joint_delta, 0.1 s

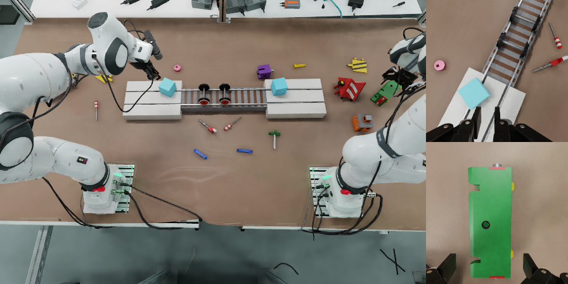R joints -18 16 -15 -131 9 147 7, 442 -819 89, 1 1 -100, -74 -68 -2, 88. L joints -14 -21 -13 -149 -24 140 53, 400 279 265, 13 -28 -95, -90 -43 0, 20. Camera -248 14 1157, 36 2 -93, 1 -100 -2

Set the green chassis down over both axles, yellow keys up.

R497531505514508516495500 L500500500500500500500499
